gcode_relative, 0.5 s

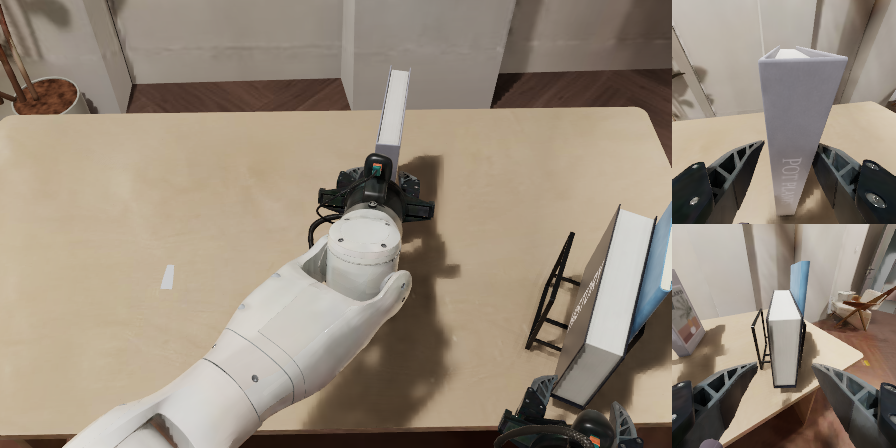R 404 -312 138, 86 -36 -36, -39 -92 -2, 70. L 704 -77 146, 91 -9 -40, -9 -100 1, 47. Camera 90 -61 831, 61 5 -79, 8 -100 0

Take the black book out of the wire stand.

T1 G91 G1 X-0.3 Y0.3 Z-0.3 A0.0 B0.0 C0.0 S69.9
T2 G91 G1 X-0.9 Y-0.8 Z0.7 A0.0 B0.0 C0.0 S49.6
